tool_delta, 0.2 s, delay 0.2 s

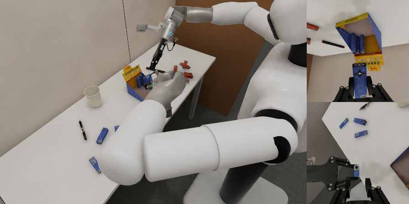R -10 499 687, -41 64 -65, -24 61 75, 29. L -16 555 627, -23 62 75, -93 9 -36, 25. Camera 750, -1 74 67, 100 1 0

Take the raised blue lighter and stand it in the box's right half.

R500498519500500500501 L499501500500500500475
